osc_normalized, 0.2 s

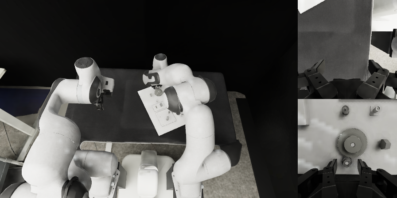R 621 -69 36, 0 0 -100, -43 90 0, 42. L 329 243 318, 1 0 -100, -100 0 -1, 85. Camera -122 -15 1177, 48 1 -88, 3 -100 1

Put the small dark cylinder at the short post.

[0.003, 0.001, 0.013, 0.000, 0.000, 0.000, 0.01, 0.000, 0.000, 0.000, 0.000, 0.000, 0.000, -1.00]
